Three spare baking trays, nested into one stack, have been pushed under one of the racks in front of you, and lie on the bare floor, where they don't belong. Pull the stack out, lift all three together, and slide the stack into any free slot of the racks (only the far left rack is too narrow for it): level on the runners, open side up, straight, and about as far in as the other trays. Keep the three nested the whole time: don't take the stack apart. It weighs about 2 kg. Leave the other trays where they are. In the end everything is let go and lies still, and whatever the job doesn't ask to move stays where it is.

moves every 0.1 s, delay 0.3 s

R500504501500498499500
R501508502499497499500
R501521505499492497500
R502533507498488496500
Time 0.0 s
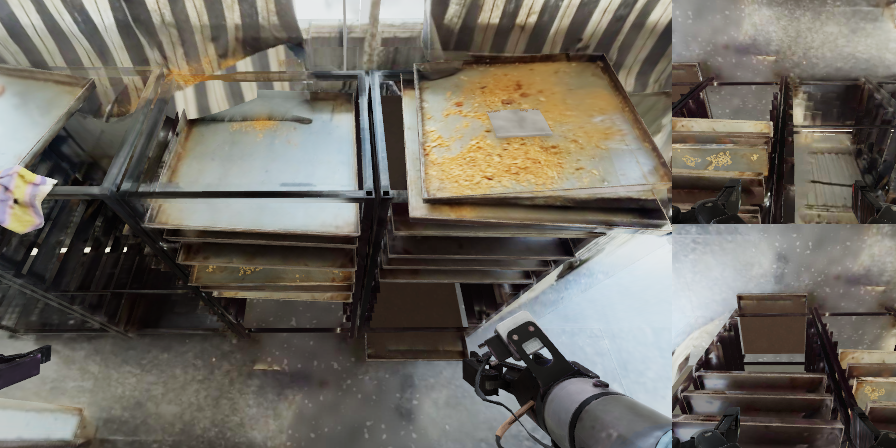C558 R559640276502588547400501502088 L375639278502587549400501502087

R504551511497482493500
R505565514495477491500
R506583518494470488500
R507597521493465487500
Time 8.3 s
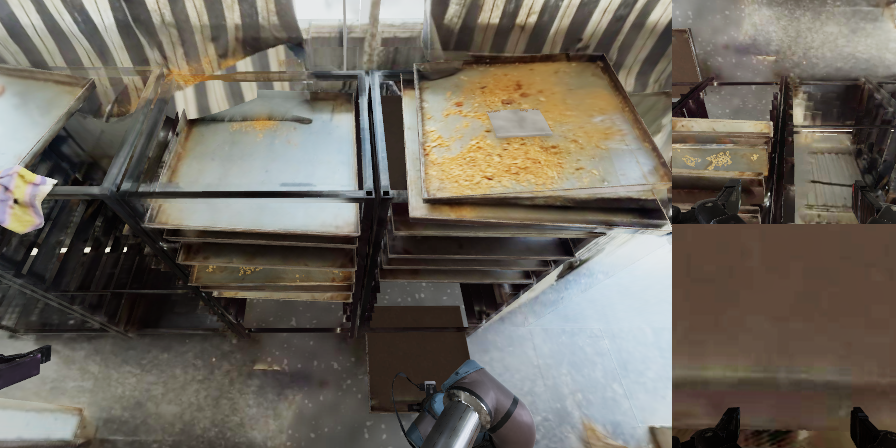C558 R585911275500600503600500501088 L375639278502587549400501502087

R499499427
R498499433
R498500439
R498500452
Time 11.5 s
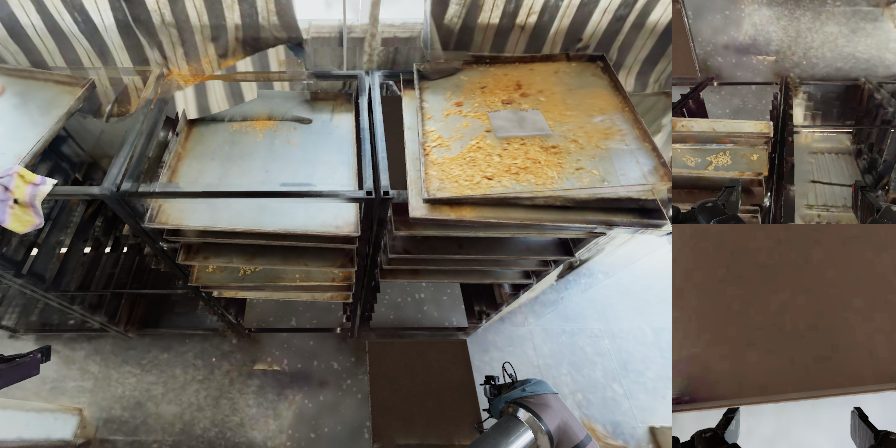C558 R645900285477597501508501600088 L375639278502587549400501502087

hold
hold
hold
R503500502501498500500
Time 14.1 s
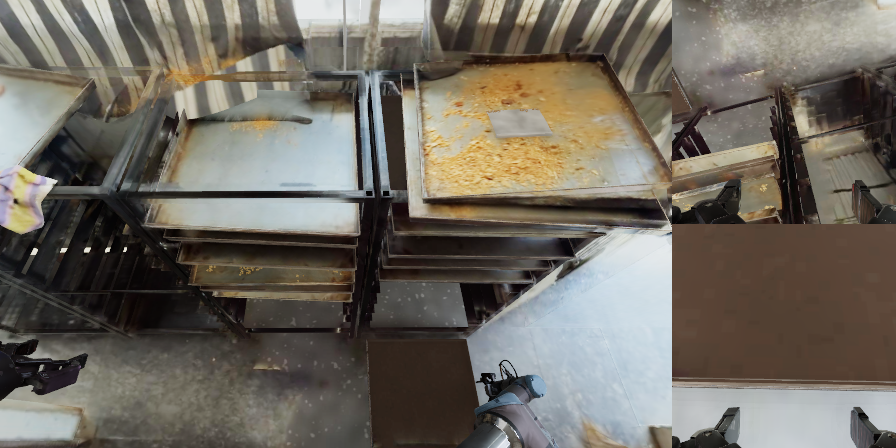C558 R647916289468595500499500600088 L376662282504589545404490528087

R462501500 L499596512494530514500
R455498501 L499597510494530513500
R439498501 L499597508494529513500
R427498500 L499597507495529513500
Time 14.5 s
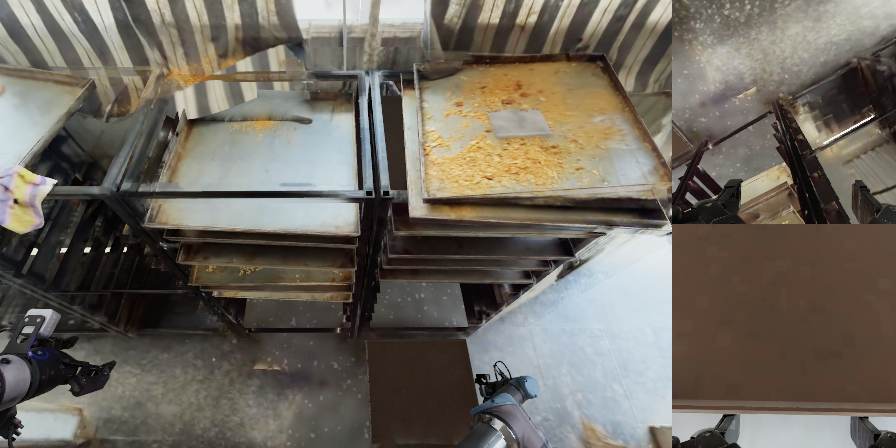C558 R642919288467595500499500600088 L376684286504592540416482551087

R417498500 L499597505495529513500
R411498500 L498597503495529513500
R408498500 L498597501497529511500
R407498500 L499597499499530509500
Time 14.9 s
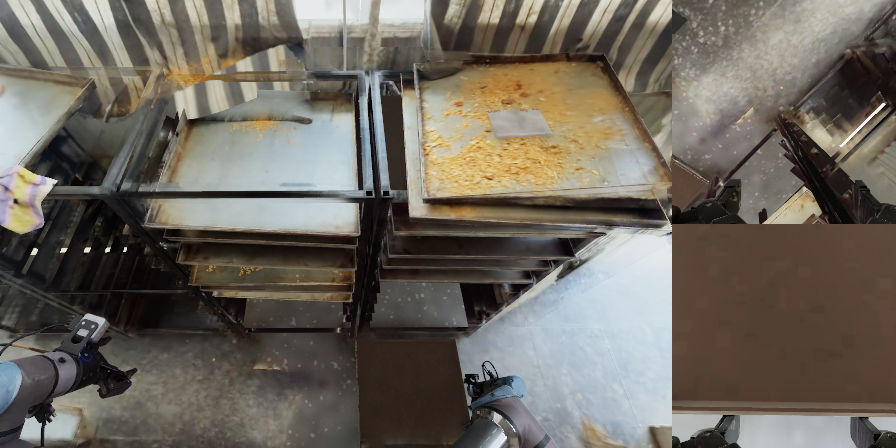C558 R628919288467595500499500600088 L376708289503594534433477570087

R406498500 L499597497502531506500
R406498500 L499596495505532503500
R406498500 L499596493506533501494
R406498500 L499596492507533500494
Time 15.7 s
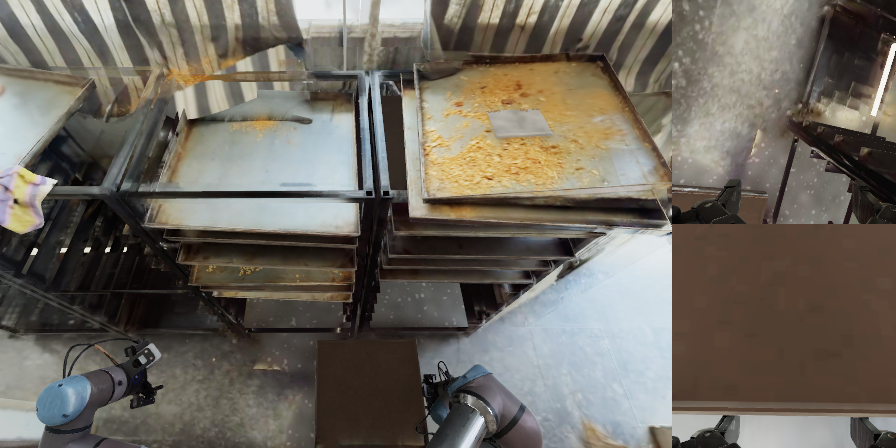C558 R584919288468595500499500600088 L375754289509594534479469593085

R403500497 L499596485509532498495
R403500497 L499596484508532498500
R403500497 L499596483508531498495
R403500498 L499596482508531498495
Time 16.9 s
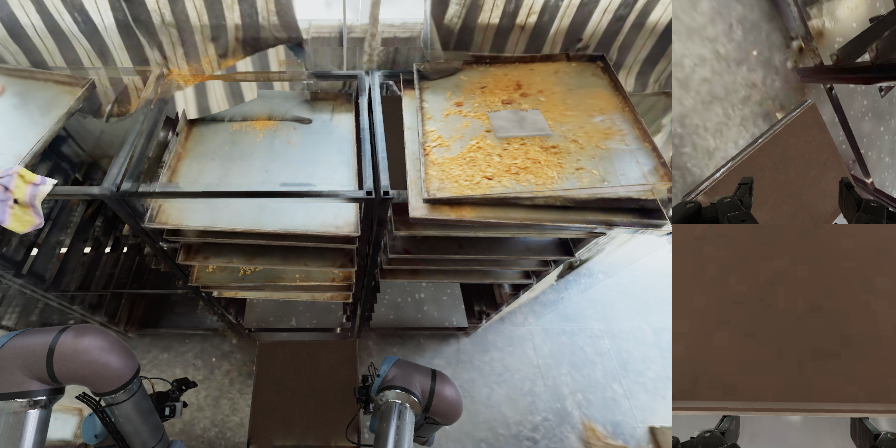C558 R518919287468595500499500600088 L375823280541586531549450572069

R507481498496510500492 L509582490513519496494
R520470498495516500492 L510581491515517496495
R525464496492523502486 L512580492515516496494
R526462492490528504486 L514579492516515496494
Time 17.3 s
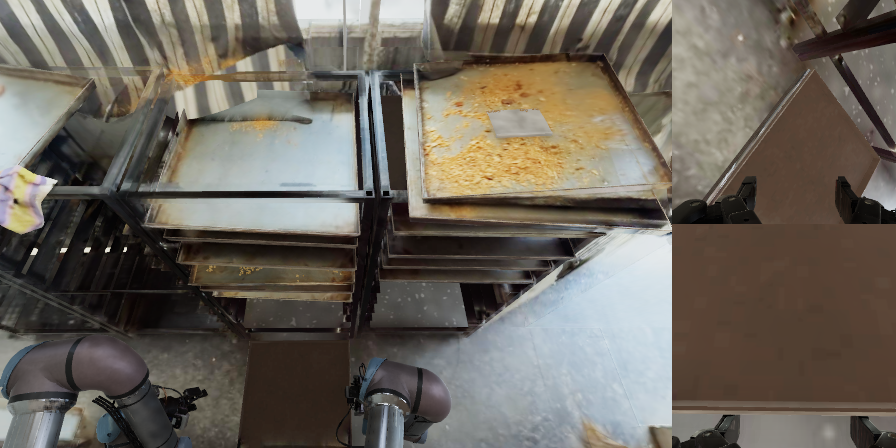C558 R510918286468595499500501600088 L376844277549583528563444554065

R519467489485539512485 L515579493516515496494
R513473488481549519488 L516578494516515495495
R506479486478558526486 L517577494516515495494
R501483485475563531488 L517576494516515495495
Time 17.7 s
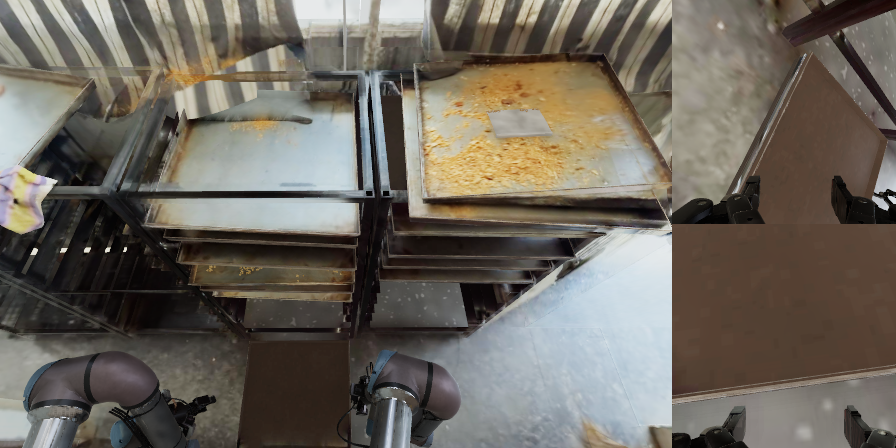C558 R515911285466594499517507598078 L379864276556577531567436538059

R498486484474566533486 L516570495515514496495
R495488481474568535488 L515564495514512496495
R494489482474567534486 L512554496512510497500
R494490482475566534488 L510546496510509497500
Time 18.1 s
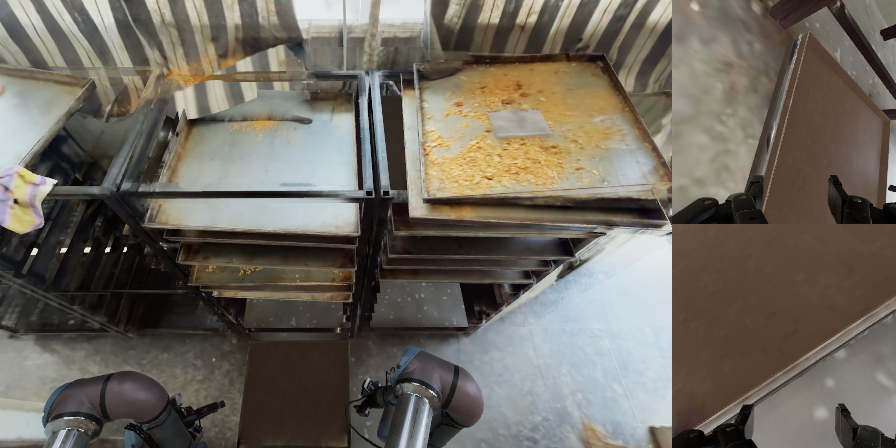C558 R517905282449586503554529579066 L383882275563571533568430520054

R495492485479555529490 L508534497507507498500
R496493488483544523492 L506525497505505498500
R497495493489529516500 L504516498503503499500
R498497496493518510500 L502510498
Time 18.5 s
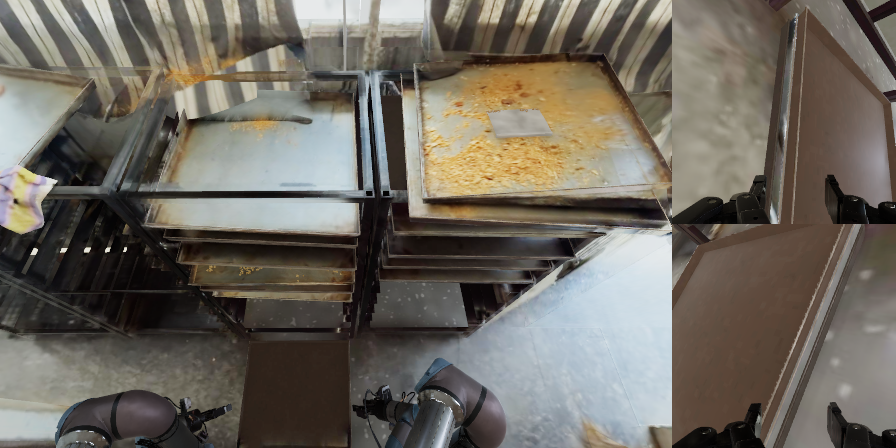C558 R516903277433571520573560532054 L386896274567565535568427506050

R499498498496510505500 L501505498
R500499499498505502500 L501503498
L500502499
L500501499
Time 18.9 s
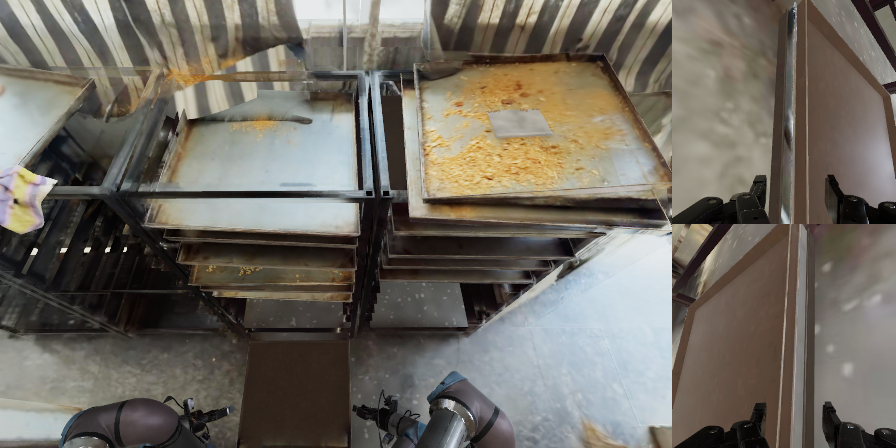C558 R515902275430563532568573504049 L387900274569563535567426501050

hold
hold
hold
hold
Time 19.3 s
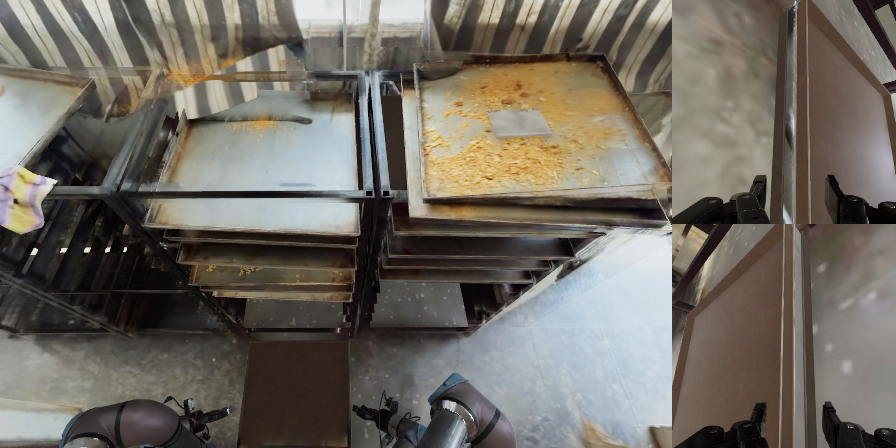C558 R515902275430563534567574501049 L387901274569563535567426501050

R498502500 L503502500
R496504499 L505504500
R491509499 L511509499
R486513498 L517513499
R483516498 L521517499
R481518498 L524519499
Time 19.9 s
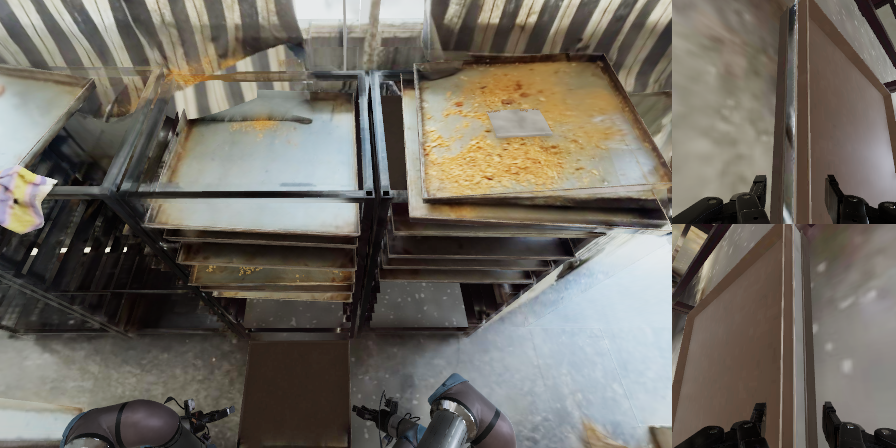C558 R515902275430563534567574500049 L388902273569563534567426501050

R482517498 L522518499
R483516499 L520516499
R484514499 L518515499
R485514500 L517514500
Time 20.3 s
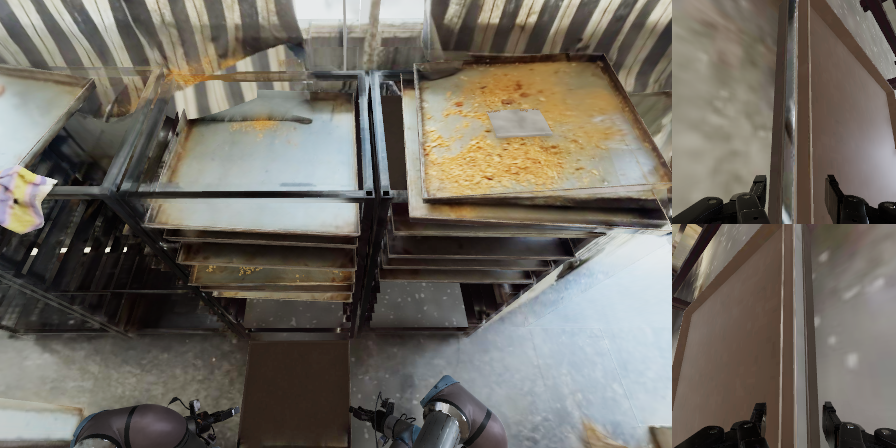C558 R511905274430563534567574500049 L392905273569563534567426501050

R487512500 L515512500
R489510501 L513511501
R492507501 L509507501
R495505501 L506505501
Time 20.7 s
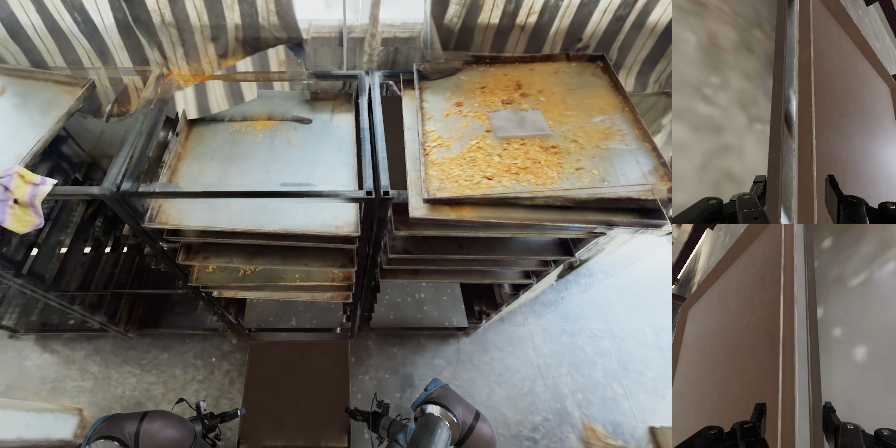C558 R507909274430563534567574500049 L397909273569563534567426501050

R497503501500500500460 L503502501501500500460
R499501500500500500460 L502501501501500500460
R499501500500500500460 L501500501501500500460
hold
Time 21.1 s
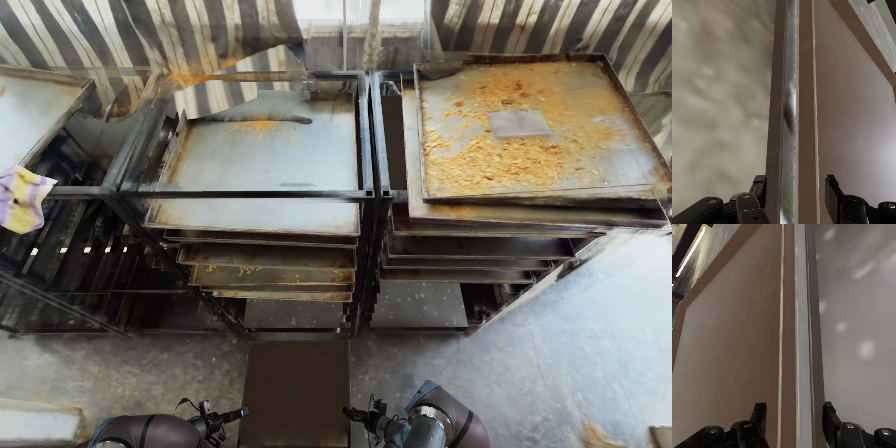C558 R505911274430563534567574500049 L399911273569563534567426501050

R498499500500500501461 L501499500500501499464
R500500499500500501465 L499499500500501499465
R500500500500500501465 L499499500500501499465
R500500500500500501465
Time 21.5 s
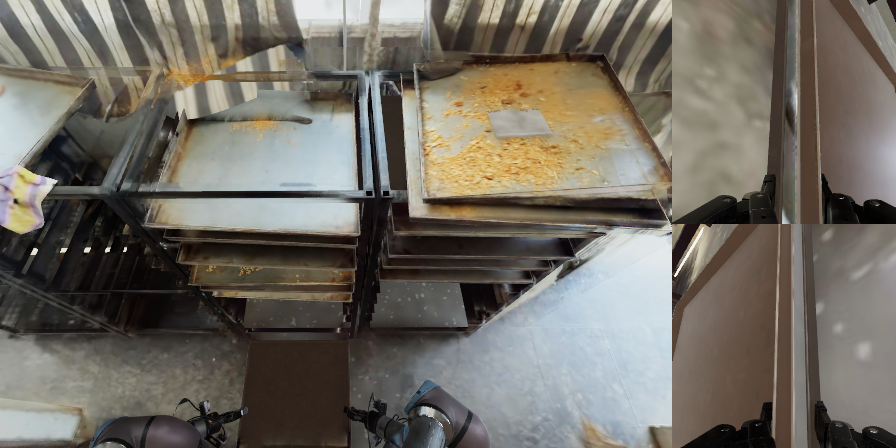C558 R506911274431564534568574501036 L399912273569563535567426501035

hold
hold
hold
hold
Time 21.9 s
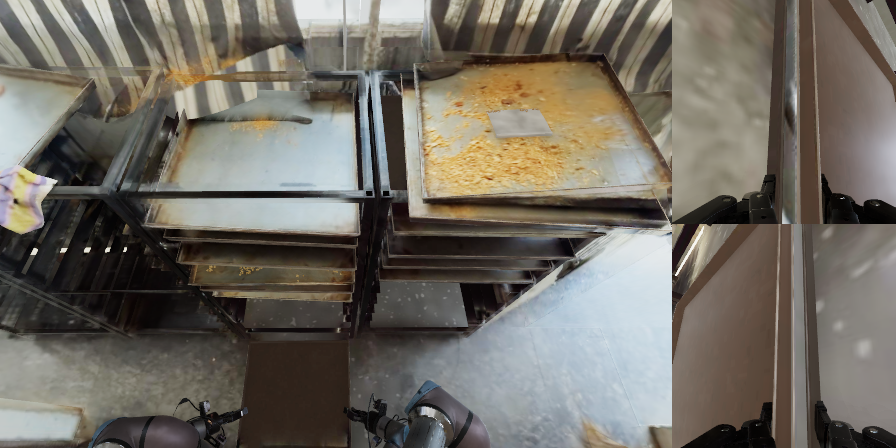C558 R505912274430563533567574501036 L399912273570563534567426500035

hold
hold
hold
hold
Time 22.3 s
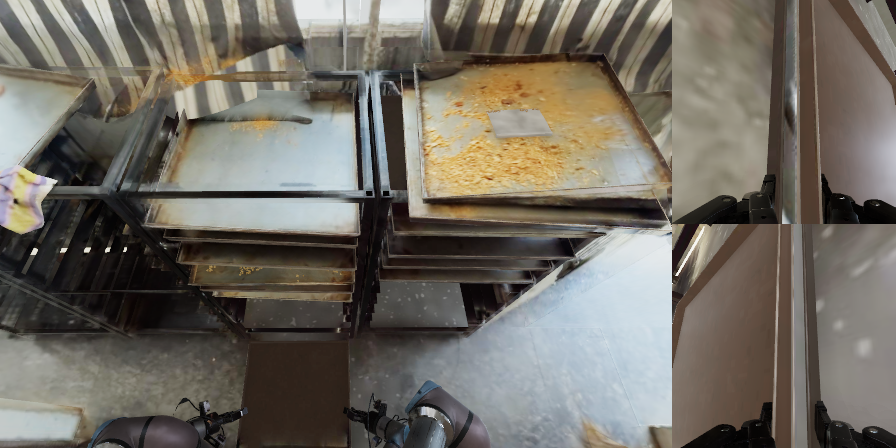C558 R505912274430563533567574500036 L399912273570563534567425500035

R500498501501500500490 L501497501501499500490
R499496500503500500490 L502495500502499500490
R499492500504500500490 L502491500504499500490
R499489499506500500490 L502488499506500501490
R499484498505500500490 L501483499506500500490
R499479498504500500490 L501479498505500500490
R499470499 L501470500503500500490
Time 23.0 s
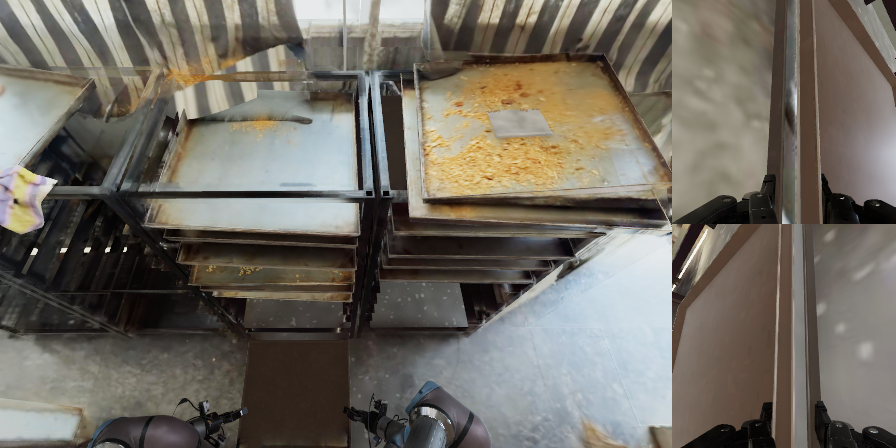C558 R505911274430562534567575501036 L399911273570562535567425500035

R498462499 L501461501
R498450500 L501449501
R498440500 L501439501
R498430499 L500429501
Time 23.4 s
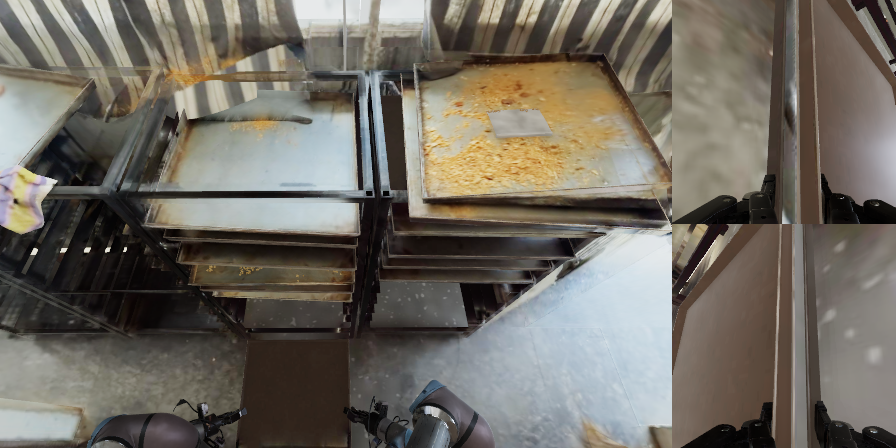C558 R505906274430561537567574504036 L399906272569561538567426498035

R497423499 L500422501
R497418499 L500417501
R497415499 L500414501
R497414499 L500412501
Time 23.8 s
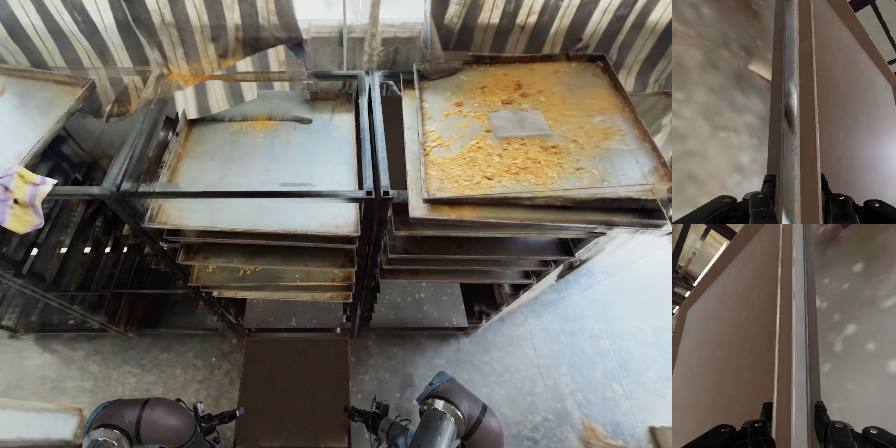C558 R505893274430561537567574504036 L399893272569561538567426498035

R497413499 L500411501
R497414499 L500412501
R497415499 L500414501
R497422500 L500420501
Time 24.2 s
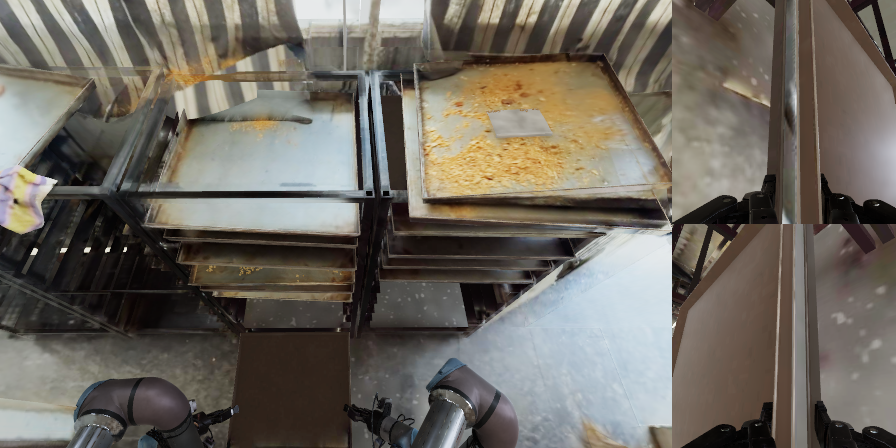C558 R505873274430561537567574504036 L398874272569561538567426498035

R497428501 L500426502
R497439502 L501437503
R498448503 L501447504
R498461503 L502460504
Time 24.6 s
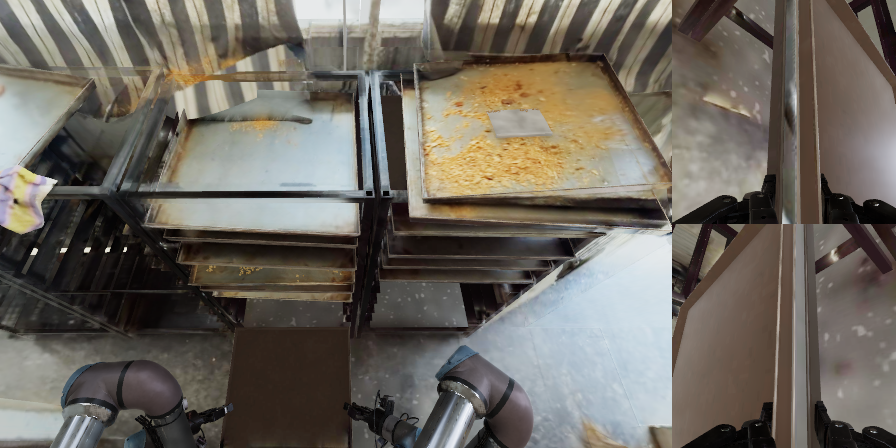C558 R505854274430561537567574504036 L398854272569562538567426498035

R498471502 L502470504
R498481501 L502480503
R498488500 L502487502
R498493500 L502492501
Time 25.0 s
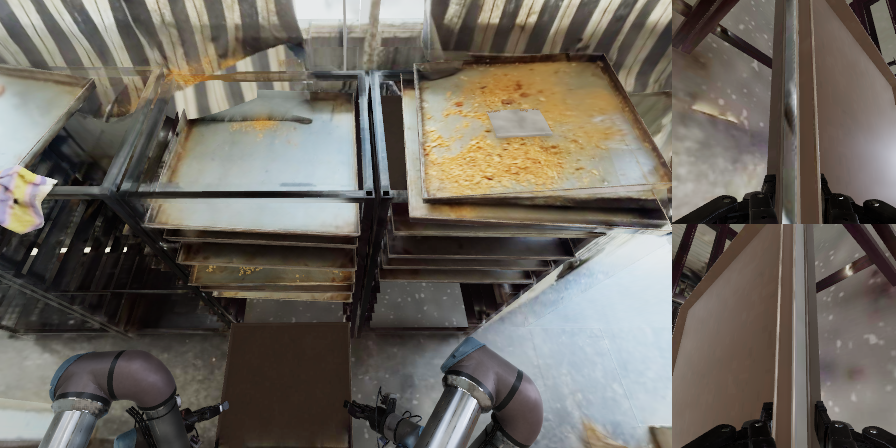C558 R505841275430561537567574505036 L398841273569562538567426498035

R498496500 L502495501
R498497499 L502496501
R498498499 L502497501
R498498499 L502497501
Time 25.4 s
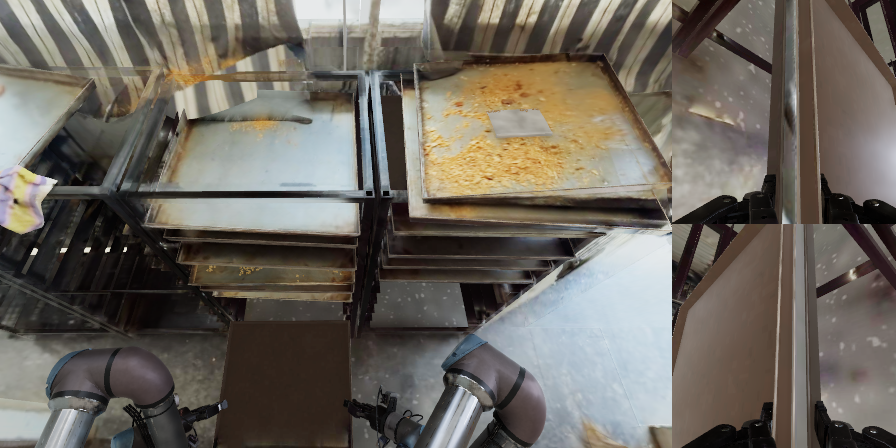C558 R505838275430561537567574504036 L398838274569561538567426498035

R498498499 L502497500
R498498499 L502497500
R498498499 L502497500
R498499499 L502497500
R498499499 L502498501
R498499499 L502498501
R498499499 L502498501
R498499499 L502498501
R498499501 L502498504
R498499504 L502498506
R498499508499500500490 L502497511500501500490
R498499511498500500490 L502497515499502500490
R498499515 L502497519
R498499519 L502498521
R498500521 L503498523
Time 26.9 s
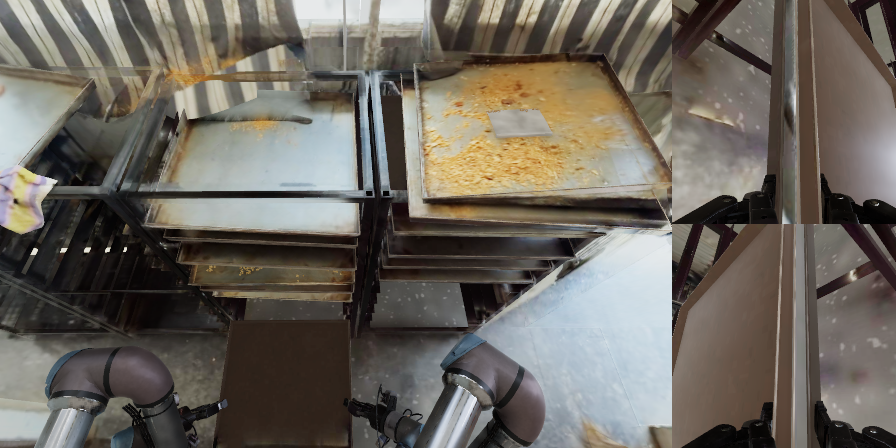C558 R505837276430561537567574504036 L398838274569561538567426498035

R499500523 L503498525
R499499524 L503498525
R499499524 L503498526
R498499527 L502498529
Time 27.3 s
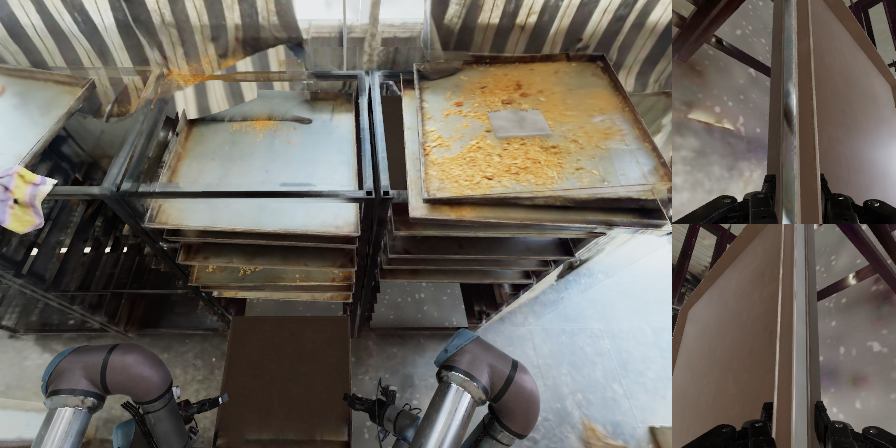C558 R505837280430561537567574503036 L397838279569562537567426498035

R498499530 L502498532
R498499538 L502498539
R498499545 L502498546
R498499553 L502498554
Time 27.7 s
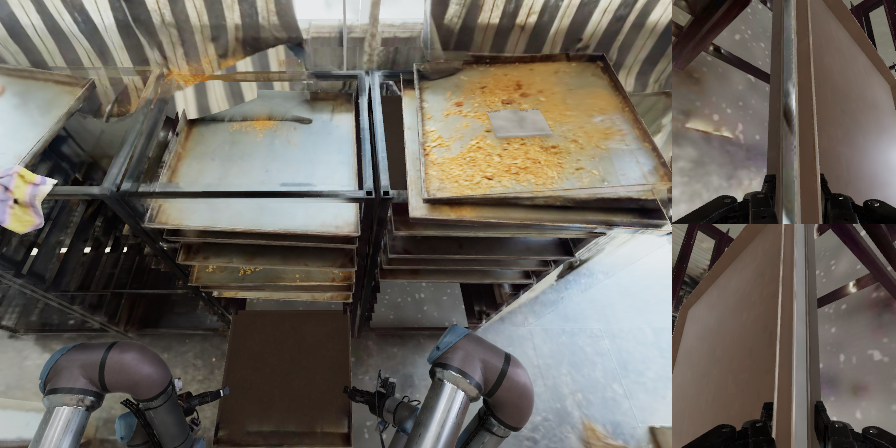C558 R505838286430562537567574503035 L397838285569562536567426498035

R498499559 L502498560
R498499563 L502498564
R498498565 L503498566
R498498566 L503498567
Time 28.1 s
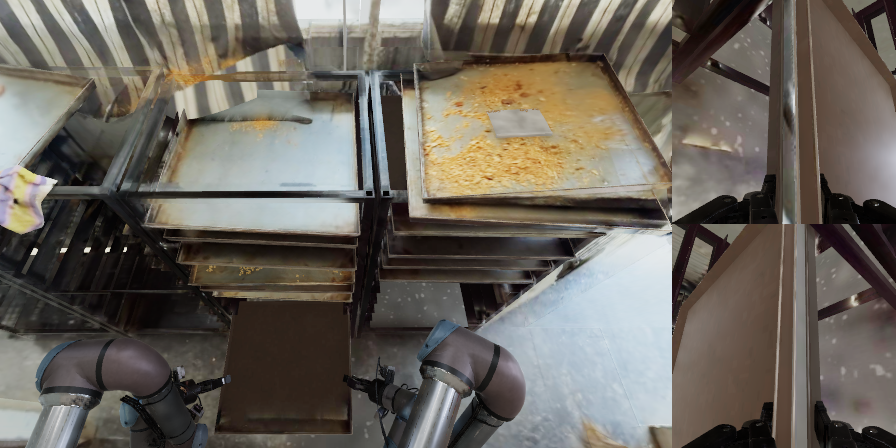C558 R504838294430562536567574503035 L397838293569562536567426498035

R498498567 L503498568
R498498566 L503498567
R498498566 L502498567
R498499561 L502498562
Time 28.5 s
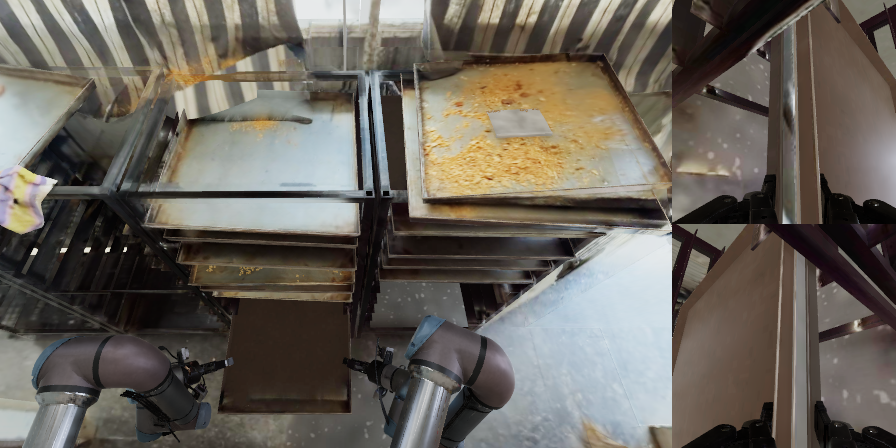C558 R504838311430562536567574503035 L397838310569562536567426498035

R498499556 L502498557
R498500548 L503499549
R498500541 L503500542
R499502535 L503502536
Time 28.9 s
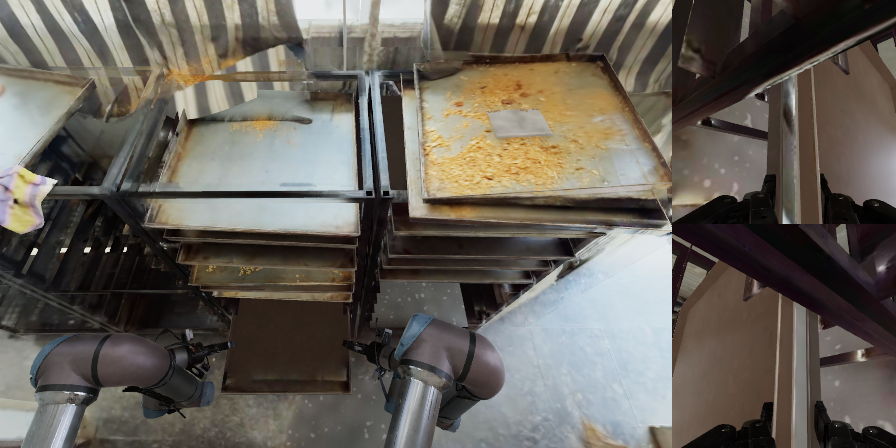C558 R504838325430562536567574503035 L397838324569562536567426498035

R498504531 L503503532
R498506524 L503506524
R498508518 L502508518
R498508512499500500490 L502508512499500500490
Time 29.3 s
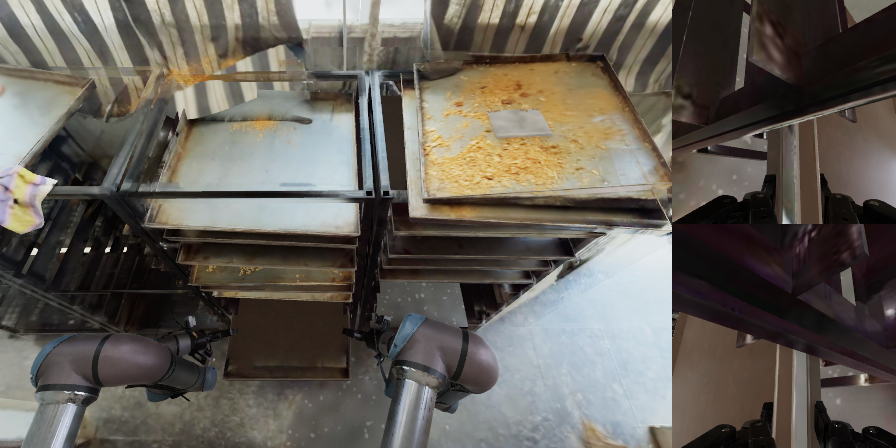C558 R504839337430561536567574503035 L397838336569562536567426498035

R498509507 L503508508
R498507504 L503506504
R498505502 L503504502
R498502501 L503503501
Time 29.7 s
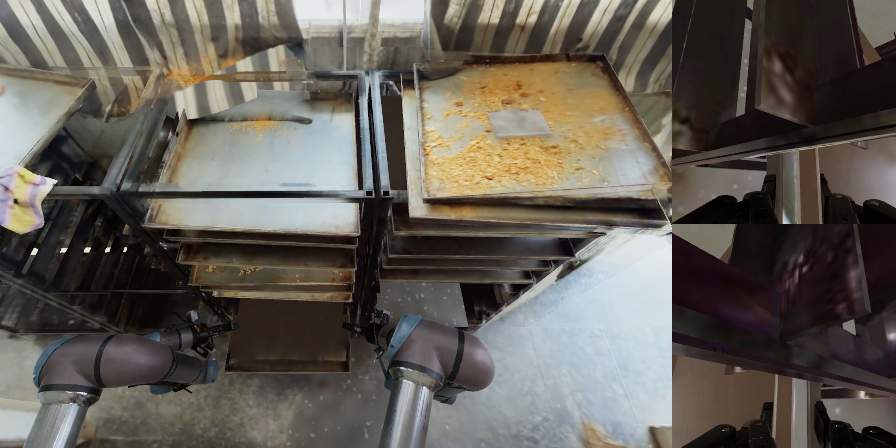C558 R504840342430561536567574503035 L397840341569562536567426498035

R498501500 L503501501
L503501500
L503500500
L503500500
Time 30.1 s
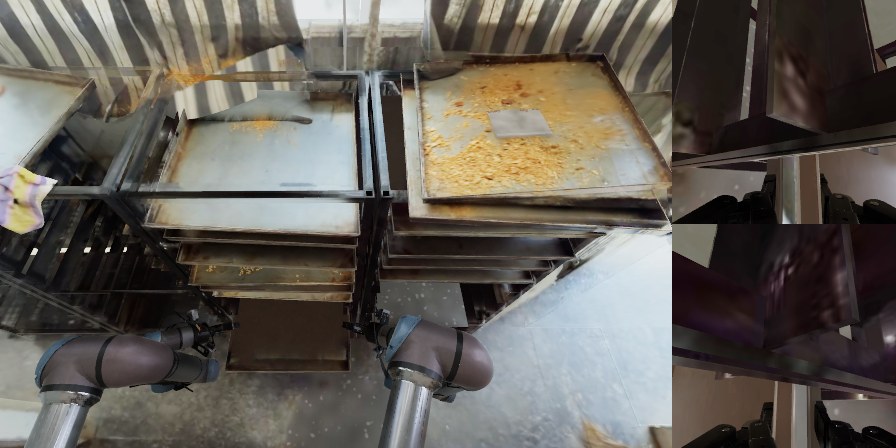C558 R504842343430562536567575502035 L397841342569562536567426499035

L503500500
L503500500
L503500500
L503500500
L503500500
L503500500
R500500499 L501500500
R502500499 L499500500
R502500499500499500514 L499500500500500500514
R502500499500499500513 L499499500500500500514
R502499499500500500513 L499499500500500500514
R502499500500500500513 L499499500500500500514
R502499500500500500513 L499499500500500500511
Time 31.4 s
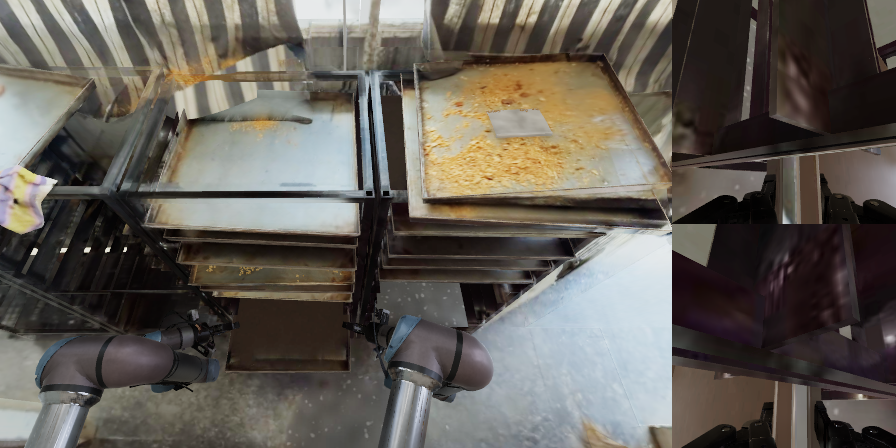C558 R504842343430562536567574502035 L397842342569563536567426499034

L500500500
hold
hold
hold
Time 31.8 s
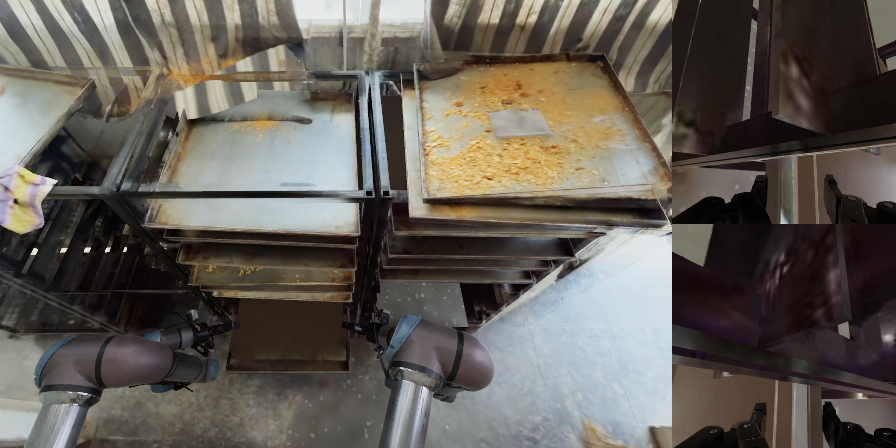C558 R504842342430561536566575502048 L397842342569562536567426499048

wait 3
R503498500 L497498500
R506495500 L494495499
R513489499499500500500 L487490498
R519484498 L480484497499500500500
R523481496498500500500 L476481495498500500500
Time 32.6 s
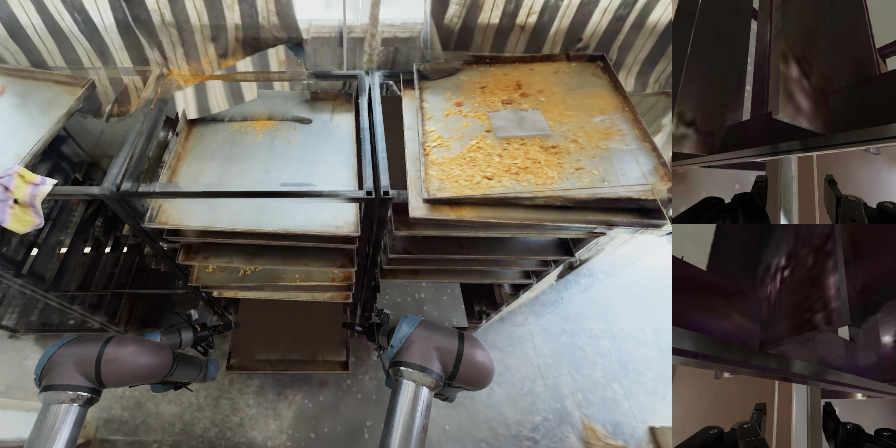C558 R505841342430562535567575503048 L396841342569562536567426499048

R525480494 L474480494
R521483487 L478483487498499499500
R516487481 L483486481
R511491468500502500500 L489491467501498499500
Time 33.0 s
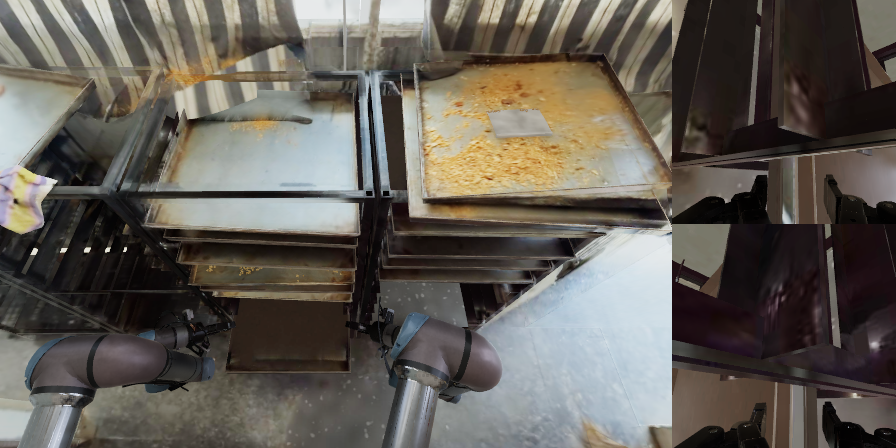C558 R508839342430562535567574502048 L393839341569563536567426499048

R506495456501503500500 L493494456502497500500
R504496441503504500500 L495496441503496500500
R502498429504505500500 L497498429504495500500
R501499419505505500500 L497499419504495500500
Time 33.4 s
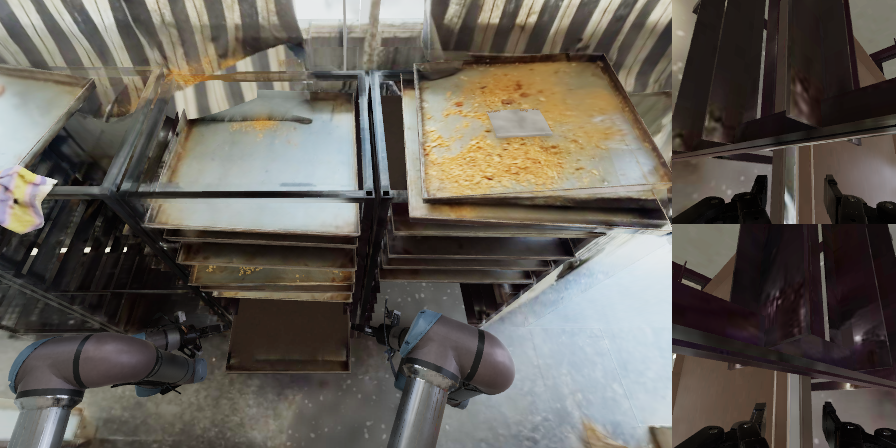C558 R513835338430562535567574501048 L388835337569563535567426500048

R500500412505505500500 L498501411504494500500
R500500413505505500500 L498500412504495500500
R499499416504505500500 L499500415504495500500
R495502427504505500493 L503503426504495500493
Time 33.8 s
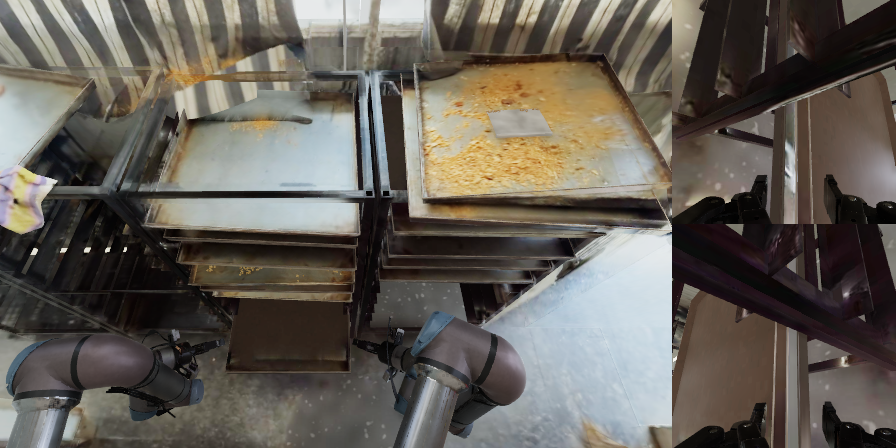C558 R514834322431561539567574501048 L387834321568561540567426500048

R490506437504505500493 L508507435504495500493
R481513450503504500467 L517514448503496500468
R472520459503504501467 L526520457503496500468
R464525471503503501460 L535526470503497500460
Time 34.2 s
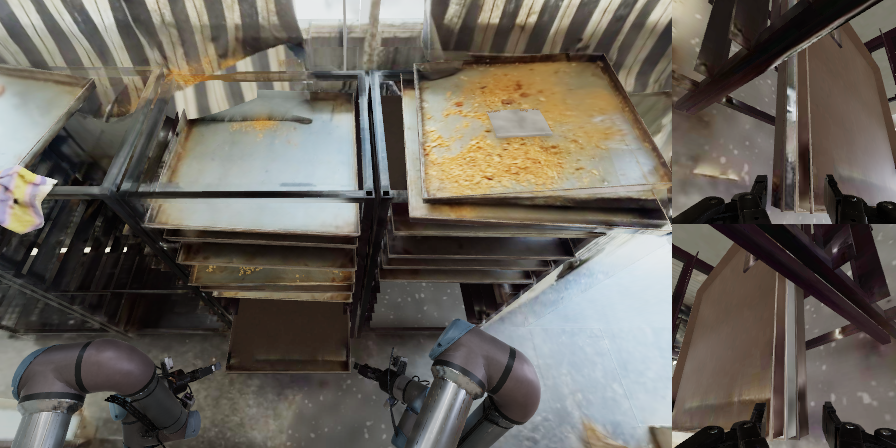C558 R515835302433560544567574501048 L387834302566560545567426500048

R458529481502503501460 L540529480502497500460
R456528493502502500469 L542528493502498500473
R456526502501501500483 L542526502501499500484
R464521506501501500492 L535521506
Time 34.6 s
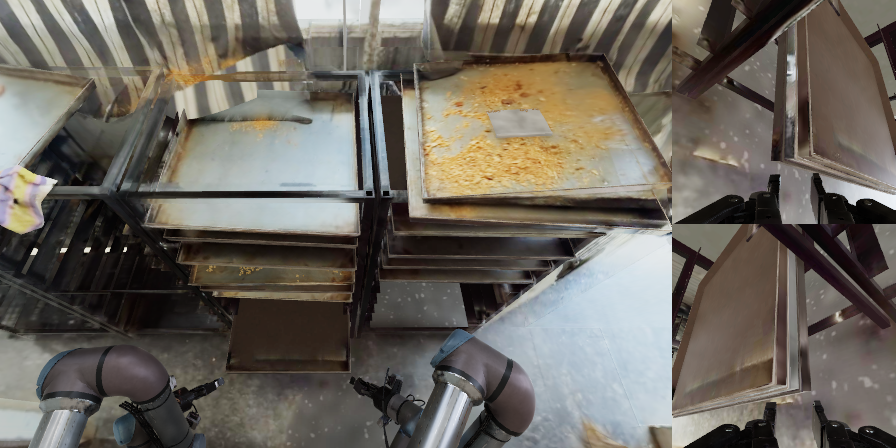C558 R509839292435559548567574500025 L393839291565559549567426501021

R471516507 L528516507
R480510505 L518511505
R488506503 L511507503
R493504501 L506504501
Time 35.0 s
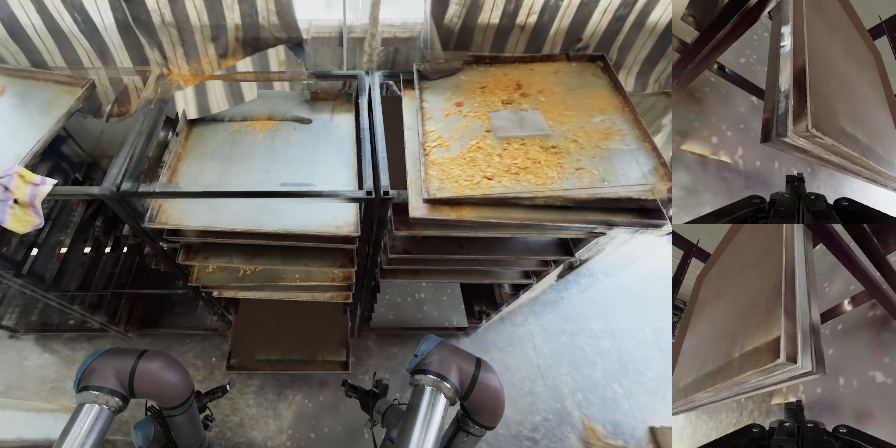C558 R500845292436558550567574501001 L403845291564558550567426500001

R496502500 L503502500
R498502499 L501501499
R498501499
R499501499
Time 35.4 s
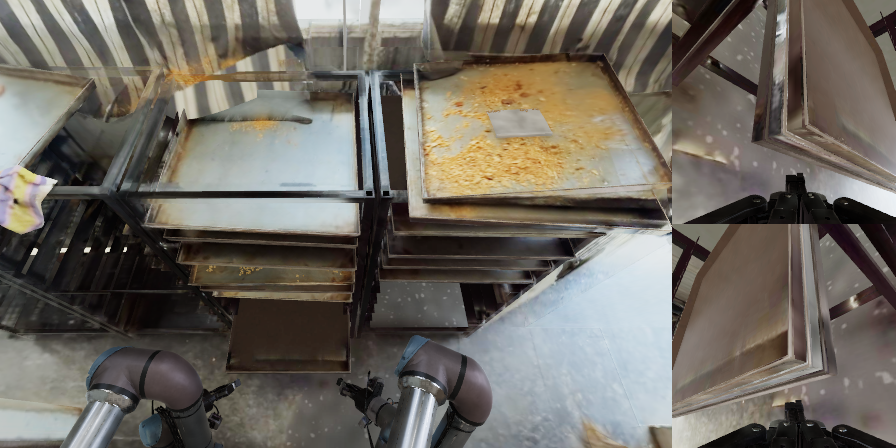C558 R496847293436558550567574501001 L406847292564558550567426500001

hold
hold
hold
hold
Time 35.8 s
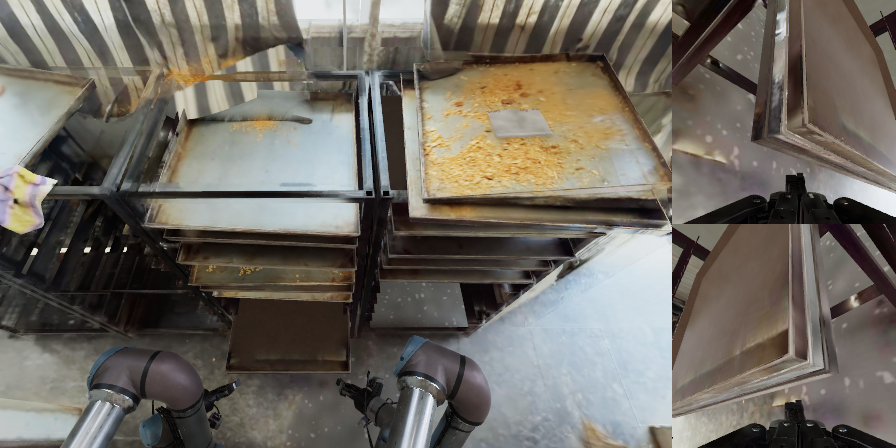C558 R496847293436558550567574501001 L406847292564558550567426500001

R500500501 L500500501
R500500503 L500500503
R500500506 L500501506
R500500509 L500501510
R500500513 L500501513
R501499516 L500500516
R501499517 L501499517
R501499518 L501499518
R500499520 L501499521
R500499522 L500499523
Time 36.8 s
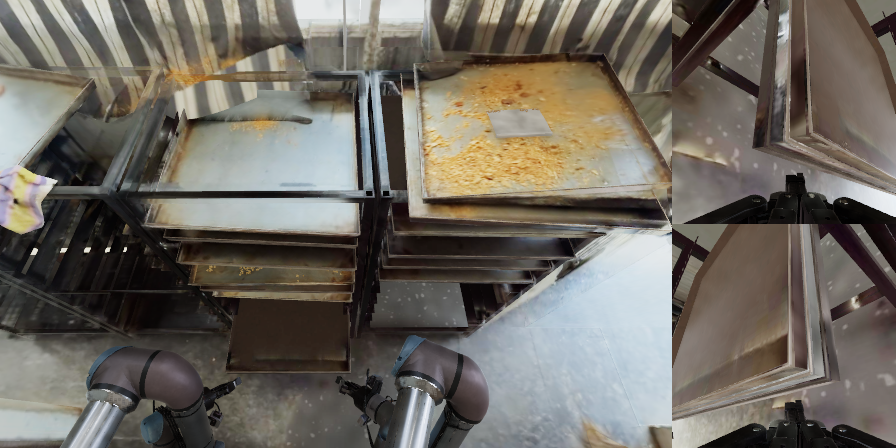C558 R495847295435558550567574500001 L406847294564558550567426501001

R500499526 L500499527
R501499529 L500499530
R501499532 L500498532
R501499533 L500498533
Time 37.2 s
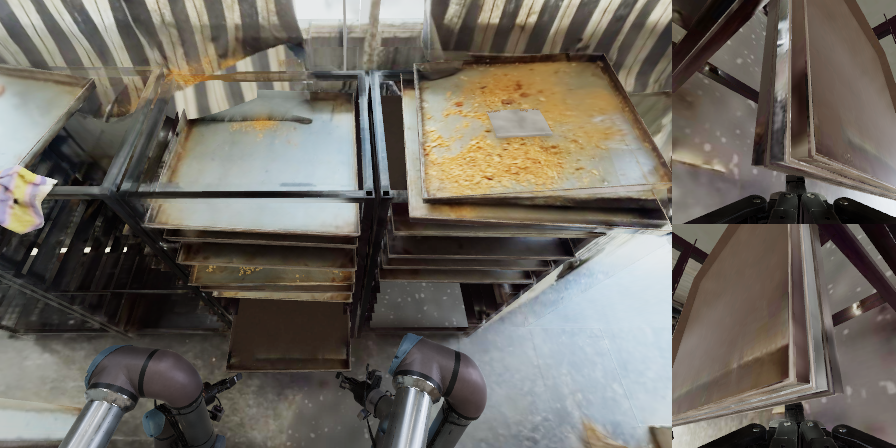C558 R495847299435558550567574500001 L406848298564558550567426501001

R501499534 L500498534
R500499534 L500498535
R500498534 L500498535
R500498534 L500498535
